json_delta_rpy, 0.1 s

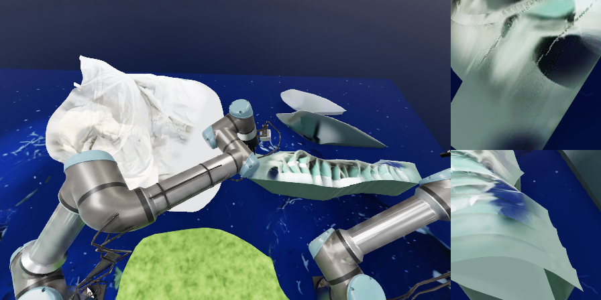R 482 -1047 203, 23 53 -82, 92 -40 0, 87. L 530 -194 176, -4 -30 -95, -99 14 0, 87. Camera 3 1 996, 57 -7 -82, -4 -100 6

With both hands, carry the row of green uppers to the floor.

{}
